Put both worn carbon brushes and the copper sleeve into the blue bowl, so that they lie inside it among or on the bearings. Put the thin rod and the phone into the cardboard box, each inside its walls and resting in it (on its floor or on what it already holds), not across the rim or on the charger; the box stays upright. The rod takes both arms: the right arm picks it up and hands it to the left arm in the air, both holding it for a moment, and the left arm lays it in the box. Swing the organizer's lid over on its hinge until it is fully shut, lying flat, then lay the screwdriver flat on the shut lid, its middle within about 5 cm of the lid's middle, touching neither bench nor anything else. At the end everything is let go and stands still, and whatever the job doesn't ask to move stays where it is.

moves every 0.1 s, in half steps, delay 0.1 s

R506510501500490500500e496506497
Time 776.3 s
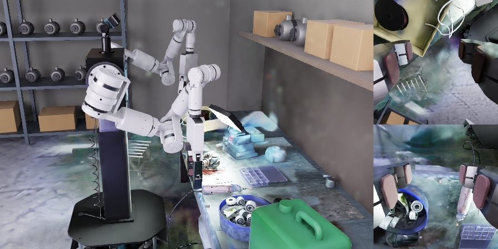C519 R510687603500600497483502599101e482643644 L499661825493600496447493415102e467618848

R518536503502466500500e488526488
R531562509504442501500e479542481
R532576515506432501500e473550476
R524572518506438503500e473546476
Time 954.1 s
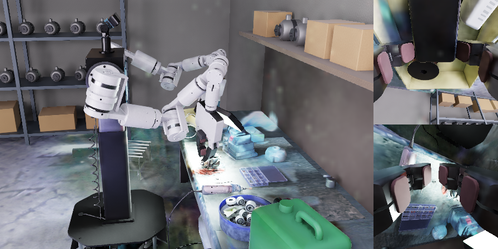C519 R522682647494594535453466582023e485630651 L530691824483594531411499454064e479616820

L500500500500500500506
L500500500500500500506
L500500500500500500505
L500500500500500500505
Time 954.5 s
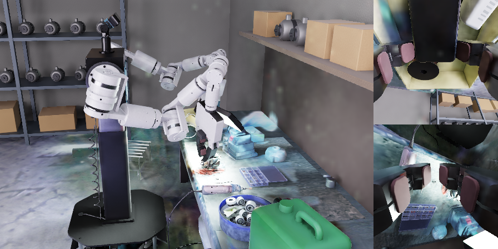C519 R522682647494594535453466582025e485630651 L530691824483594531411499454064e479616820

L500500500500500500506
L500500500500500500506
L500500500500500500506
L500500500500500500506
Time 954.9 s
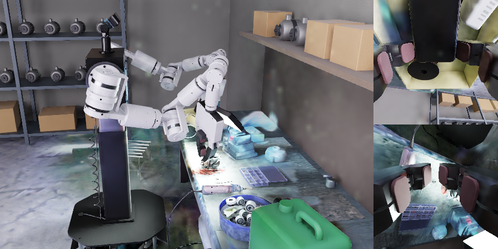C519 R522682647494594535453466582025e485630651 L530691824483594531411499454064e479616820

L500500500500500500506
L500500500500500500506
L500500500500500500505
L500500500500500500505
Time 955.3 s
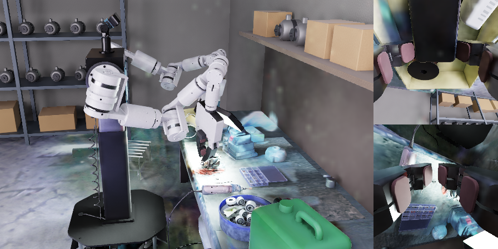C519 R522682647494594535453466582025e485630651 L530691824483594531411499454064e479617820

L500500500500500500506
L500506500496500497506e495510509
L498522498487500494505e485528532
L496536499479500493505e472546554
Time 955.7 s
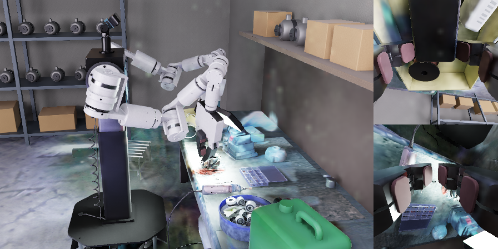C519 R522682647494594535453466582023e485630651 L531692823486595527411499455064e477619823

L497536506475500488506e462552563
L497528510480500487507e461550559
L495518509487500492506e472532538
L497506508494498497505e489512517
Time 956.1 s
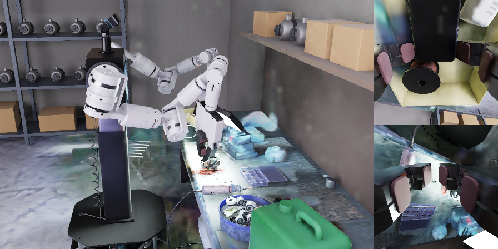C519 R522682647494594535453466582023e485630651 L530698825493599513411500455064e472627833

L500502502500500500506
L500500500500500500507
L500500500500500500507
L500500500500500500506
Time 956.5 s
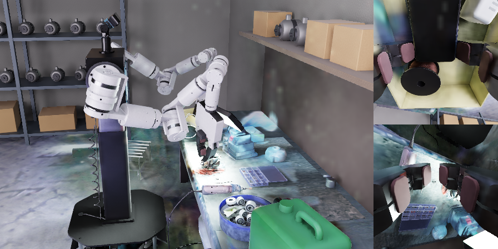C519 R522682647494594535453466582024e485630651 L530698825493599512411500454064e470628834

L500500500500500500506
L500500500500500500506
L500500500500500500505
L500500500500500500505
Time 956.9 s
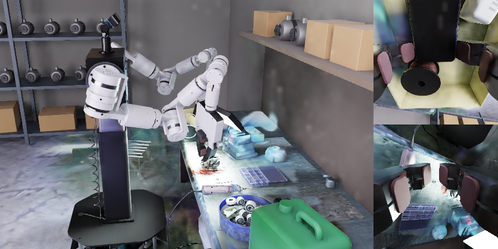C519 R522682647494594535453466582025e485630651 L530698825493599512411500454064e470628834

L500500500500500500506
L500500500500500500540
L500500500500500500540
L500498500500500500517
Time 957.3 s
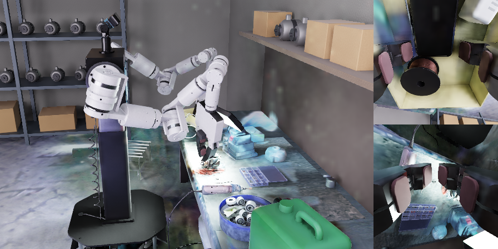C519 R522682647494594535453466582025e485630651 L530698825493599512411499454098e470628834

L500498500500500500505
hold
hold
L500458500
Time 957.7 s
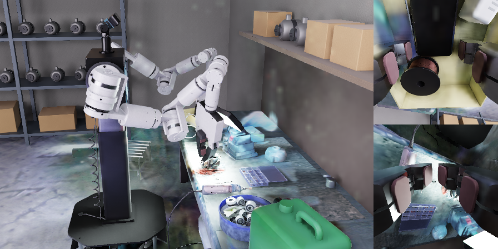C519 R522682647494594535453466582024e485630651 L530698825493599512411499454101e471626834

L500416500
L504398499
L504400499
L504400499
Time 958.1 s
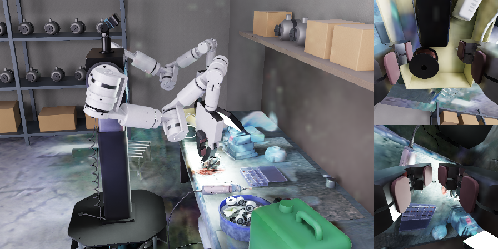C519 R522682647494594535453466582023e485630651 L530680825493599512411499455102e475617833

L504402499
L504444499
L502482498
hold
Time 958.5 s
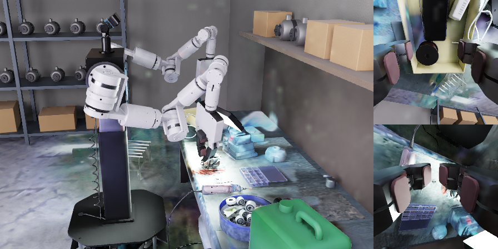C519 R522682647494594535453466582023e485630651 L530667825494599512411500454102e477608831

hold
hold
hold
hold
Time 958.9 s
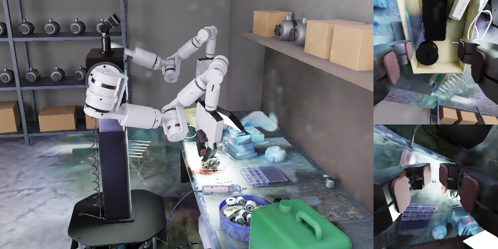C519 R522682647494594535453466582025e485630651 L530667825494599512411500454102e477608831

hold
hold
hold
hold
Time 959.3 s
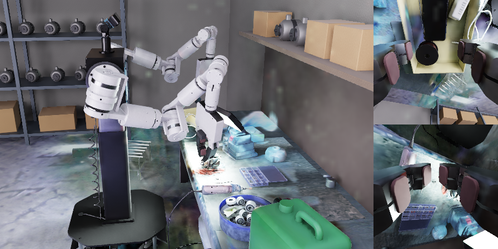C519 R522682647494594535453466582025e485630651 L530667825494599512411500454102e477608831

hold
hold
hold
hold
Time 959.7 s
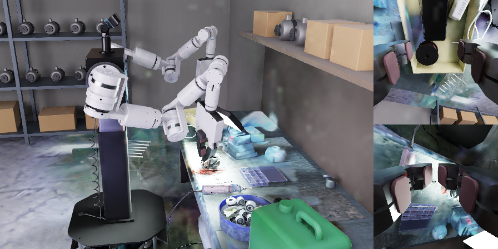C519 R522682647494594535453466582025e485630651 L530667825494599512411500454102e477608831

hold
hold
hold
hold
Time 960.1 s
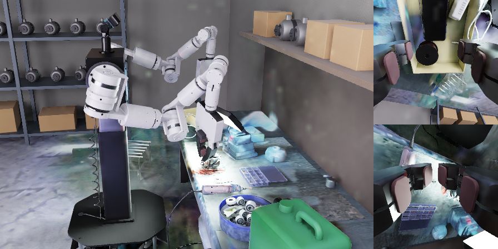C519 R522682647494594535453466582023e485630651 L530667825494599512411500454102e477608831

hold
hold
hold
hold
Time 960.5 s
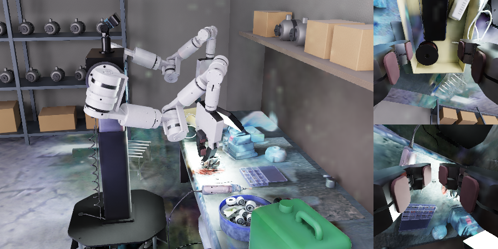C519 R522682647494594535453466582023e485630651 L530667825494599512411500454102e477608831

hold
hold
hold
hold
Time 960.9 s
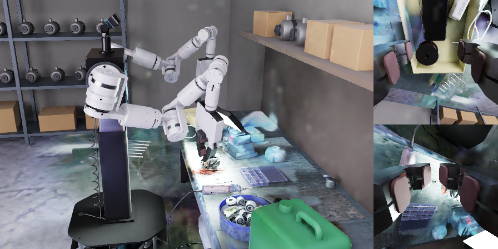C519 R522682647494594535453466582024e485630651 L530667825494599512411500454102e477608831

hold
hold
hold
hold
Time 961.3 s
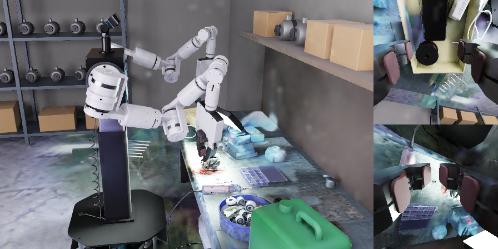C519 R522682647494594535453466582025e485630651 L530667825494599512411500454102e477608831

hold
hold
hold
hold
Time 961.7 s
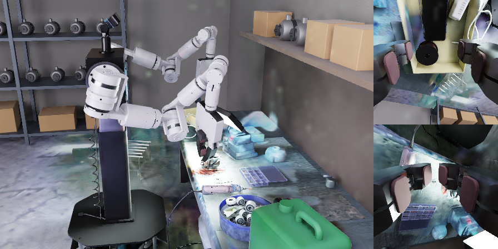C519 R522682647494594535453466582026e485630651 L530667825494599512411500454102e477608831

hold
hold
hold
hold
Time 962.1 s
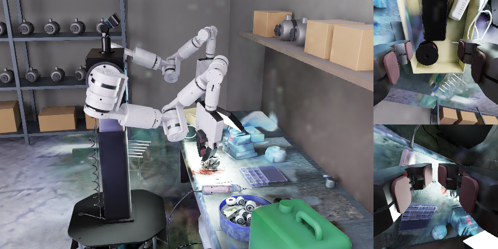C519 R522682647494594535453466582024e485630651 L530667825494599512411500454102e477608831

hold
hold
hold
hold
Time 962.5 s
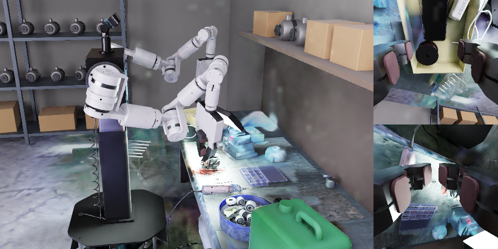C519 R522682647494594535453466582023e485630651 L530667825494599512411500454102e477608831

hold
hold
hold
hold
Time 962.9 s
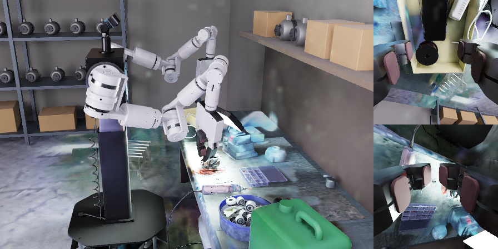C519 R522682647494594535453466582024e485630651 L530667825494599512411500454102e477608831

hold
hold
hold
hold
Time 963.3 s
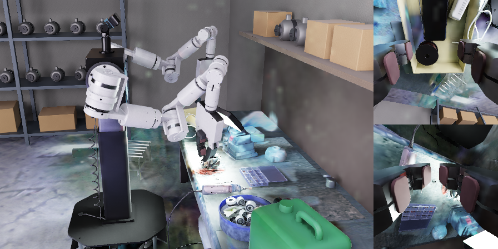C519 R522682647494594535453466582025e485630651 L530667825494599512411500454102e477608831

hold
hold
hold
hold
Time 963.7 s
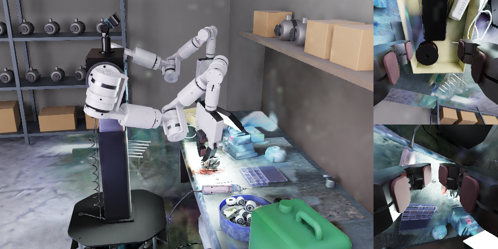C519 R522682647494594535453466582025e485630651 L530667825494599512411500454102e477608831

hold
hold
hold
hold
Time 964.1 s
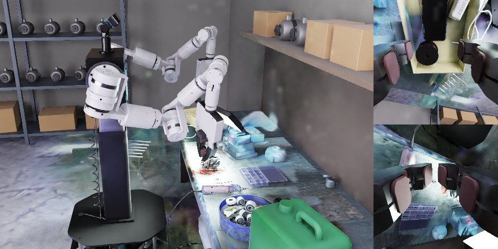C519 R522682647494594535453466582025e485630651 L530667825494599512411500454102e477608831

hold
hold
hold
hold
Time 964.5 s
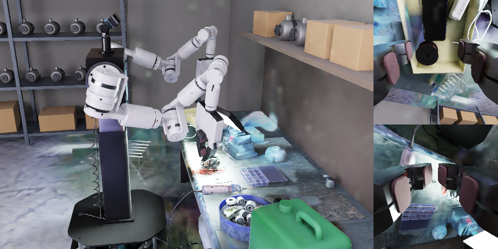C519 R522682647494594535453466582023e485630651 L530667825494599512411500454102e477608831

hold
hold
hold
hold
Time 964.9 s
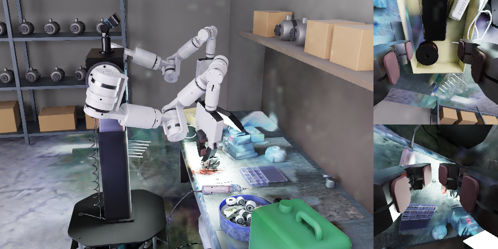C519 R522682647494594535453466582022e485630651 L530667825494599512411500454102e477608831

hold
hold
hold
hold
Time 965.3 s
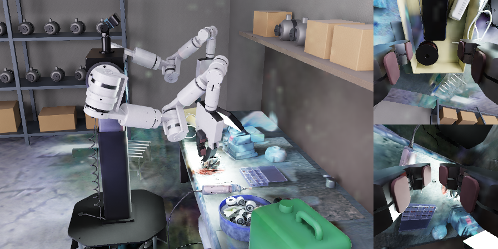C519 R522682647494594535453466582024e485630651 L530667825494599512411500454102e477608831

hold
hold
hold
hold
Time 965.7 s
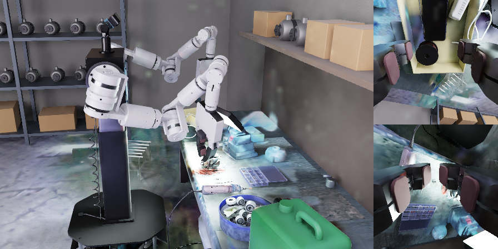C519 R522682647494594535453466582025e485630651 L530667825494599512411500454102e477608831

hold
hold
hold
hold
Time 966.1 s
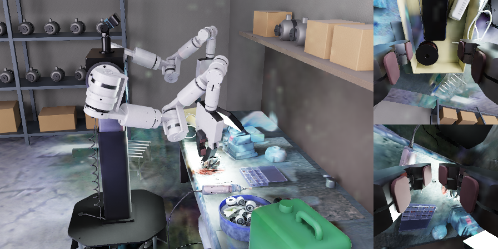C519 R522682647494594535453466582025e485630651 L530667825494599512411500454102e477608831

hold
hold
hold
hold
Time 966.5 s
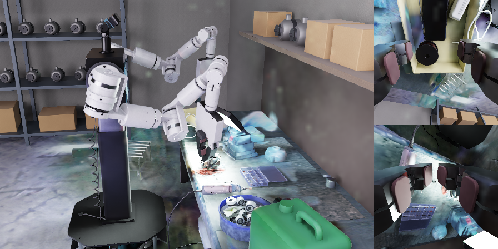C519 R522682647494594535453466582024e485630651 L530667825494599512411500454102e477608831

hold
hold
hold
hold
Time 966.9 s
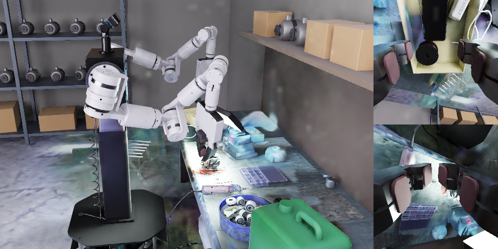C519 R522682647494594535453466582022e485630651 L530667825494599512411500454102e477608831

hold
hold
hold
hold
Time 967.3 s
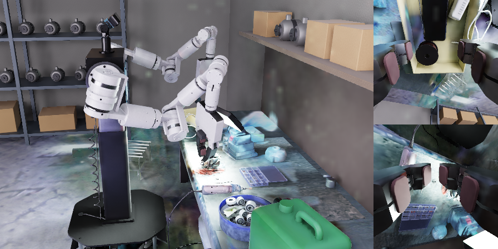C519 R522682647494594535453466582023e485630651 L530667825494599512411500454102e477608831

hold
hold
hold
hold
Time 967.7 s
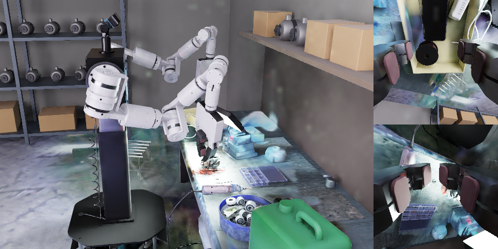C519 R522682647494594535453466582025e485630651 L530667825494599512411500454102e477608831

hold
hold
R504506499498500500500e498504500
R515518496492504501500e494512499
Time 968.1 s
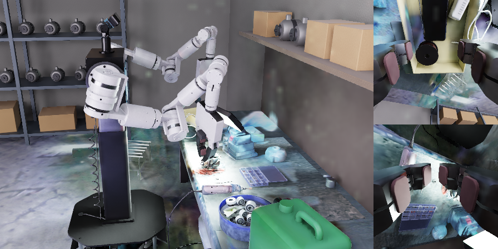C519 R523682647494594535453467582025e484631651 L530667825494599512411500454102e477608831

R529536496484508500500e486524500
R538550502478508499500e480534501
R541562508476510498500e474542500
R540574516474510498500e470546500
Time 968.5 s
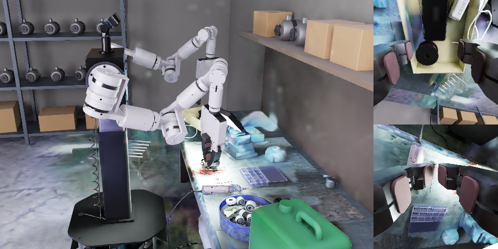C519 R531692647497598521460480589025e481637651 L530667825494599512411500454102e477608831

R535580525474510498500e466548499
R525582534478510499500e466546497
R515582537482508497500e466542497
R505574533486508498500e468536497
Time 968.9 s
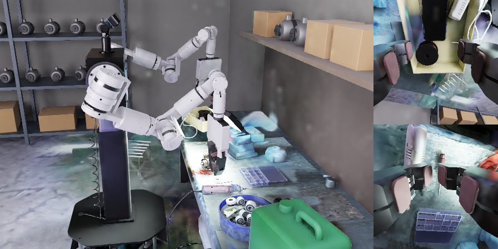C519 R538708654500600505468495595023e475645651 L530667825494599512411500454102e477608831

R498560526490506501500e476526498
R498536516494502501500e486514498
R497512506e494506499
hold
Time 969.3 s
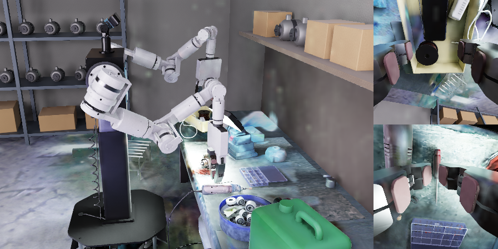C519 R538717658500600500470500595023e471650651 L530667825494599512411500454102e477608831

hold
hold
hold
hold
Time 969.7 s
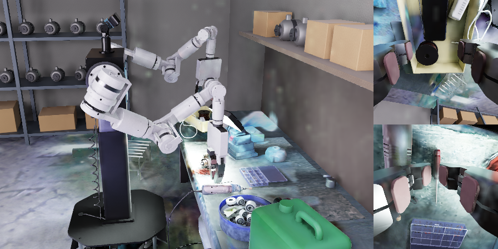C519 R537717658500600500470500595024e471650651 L530667825494599512411500454102e477608831

hold
hold
hold
hold
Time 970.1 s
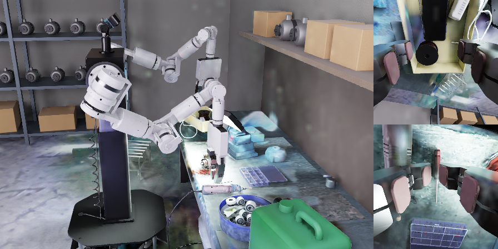C519 R538717658500600500470500595025e471650651 L530667825494599512411500454102e477608831

hold
hold
hold
hold
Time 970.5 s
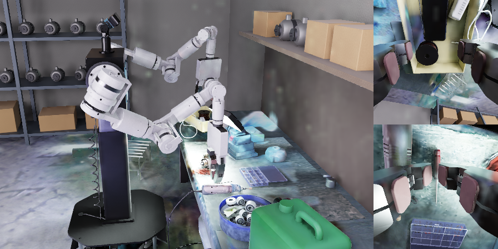C519 R537717658500600500470500595025e471650651 L530667825494599512411500454102e477608831

hold
hold
hold
hold
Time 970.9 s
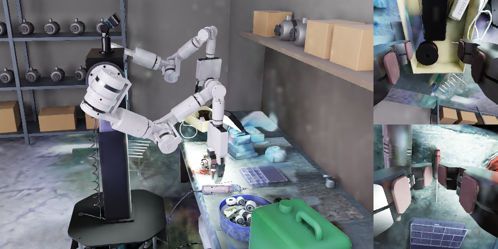C519 R537717658500600500470500595024e471650651 L530667825494599512411500454102e477608831

hold
hold
hold
hold
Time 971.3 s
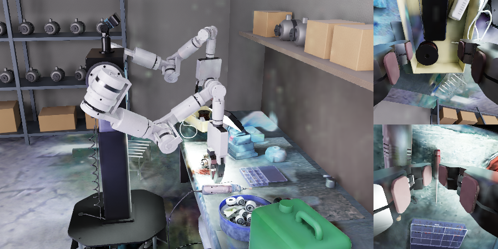C519 R537717658500600500470500595022e471650651 L530667825494599512411500454102e477608831

hold
hold
hold
hold
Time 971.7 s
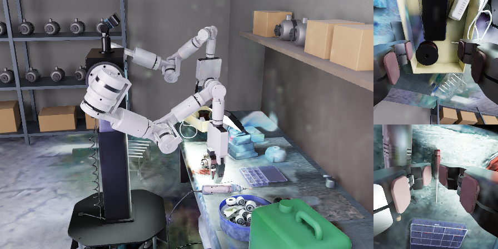C519 R537717658500600500470500595023e471650651 L530667825494599512411500454102e477608831

hold
hold
hold
hold
